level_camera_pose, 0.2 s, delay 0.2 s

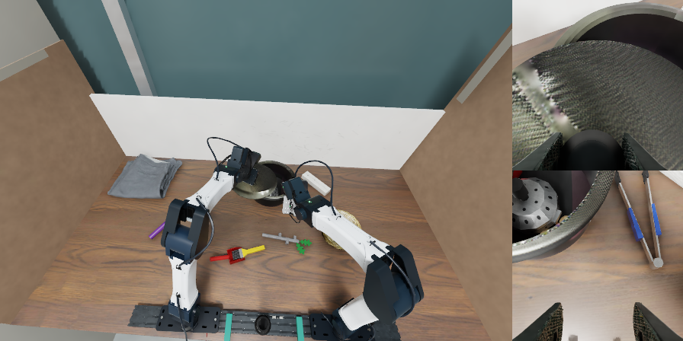R 170 702 457, 9 78 62, 99 -1 -13, 41. L -1 691 605, 36 69 63, 87 -1 -49, 35. Camera 882, 2 74 67, 100 -2 0
R543676364509578562599499487041 L500673401536569563587499451035

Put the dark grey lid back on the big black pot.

R543676364509578562599499487042 L502669400534565567589499455020
